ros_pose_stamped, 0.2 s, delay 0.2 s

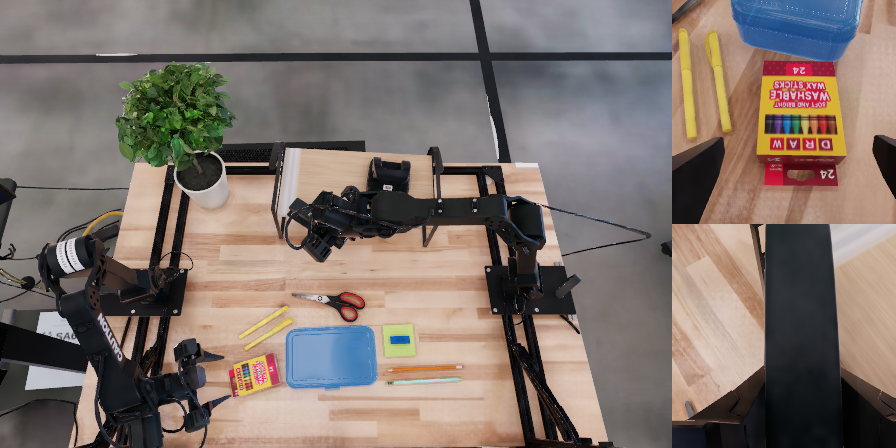R 111 38 194, 37 50 -78, 81 -59 0, 28. L -213 256 85, 22 -71 -67, -96 -29 0, 79. Camera -291 14 1051, 42 -1 -91, -1 -100 1
right_pose: {position: {x: 0.1113, y: 0.0383, z: 0.1937}, orientation: {x: -0.840, y: -0.429, z: -0.296, w: 0.149}}
right_gripper: {position: 0.0284}
left_pose: {position: {x: -0.2135, y: 0.2563, z: 0.0849}, orientation: {x: 0.736, y: -0.542, z: 0.325, w: 0.242}}
left_gripper: {position: 0.0788}

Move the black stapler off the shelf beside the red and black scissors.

right_pose: {position: {x: 0.0879, y: 0.0338, z: 0.1830}, orientation: {x: -0.827, y: -0.454, z: -0.292, w: 0.158}}
right_gripper: {position: 0.0102}
left_pose: {position: {x: -0.2136, y: 0.2563, z: 0.0846}, orientation: {x: 0.736, y: -0.542, z: 0.324, w: 0.242}}
left_gripper: {position: 0.0798}
